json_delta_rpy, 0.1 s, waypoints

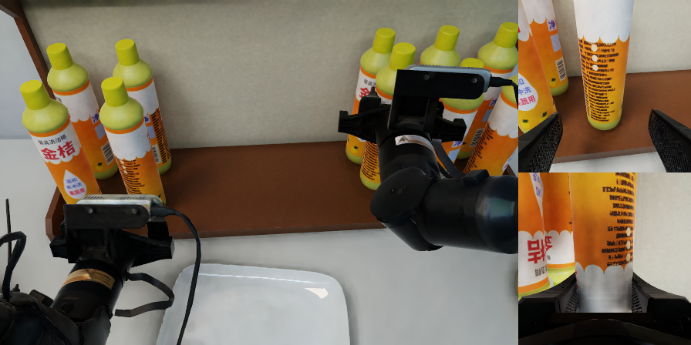R 484 -143 202, 98 -16 -16, 16 99 -1, 46. L 383 209 96, 96 -2 -28, -3 -100 -1, 77. Camera 22 32 550, 69 0 -72, -1 -100 -1

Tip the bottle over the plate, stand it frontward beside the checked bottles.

{"right": {"position": {"x": -0.5, "y": -1.2, "z": -0.2}, "rotation": {"roll": 0.0, "pitch": -0.1, "yaw": -0.4}, "grip": 0.01}, "left": {"position": {"x": 0.1, "y": -0.2, "z": 0.1}, "rotation": {"roll": -0.1, "pitch": 0.5, "yaw": 0.7}, "grip": 0.79}}
